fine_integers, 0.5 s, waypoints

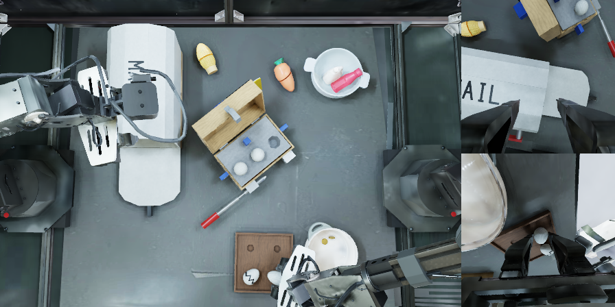R -209 -115 28, -16 17 -97, -91 36 21, 30. L 113 177 239, 4 -29 -96, -98 -18 1, 41. Camera -8 0 851, 11 -1 -99, 0 -100 1
-20938,-11508,2779,17165,-25602,-3528,2993,11260,17669,23871,22455,-18714,3287,4120

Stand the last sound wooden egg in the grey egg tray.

-20438,-11508,6779,17189,-25572,-3505,0,11261,17693,23831,22435,-18772,3274,4200
